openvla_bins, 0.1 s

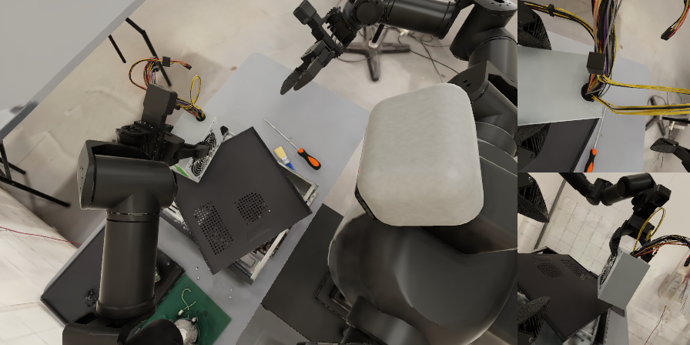R 75 -216 772, -63 77 -7, -28 -14 95, 92. L -172 -94 728, 25 -27 93, 90 43 -12, 82. Camera 985, 0 -35 -93

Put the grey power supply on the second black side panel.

128 128 128 128 128 128 255 95 132 130 132 122 108 111
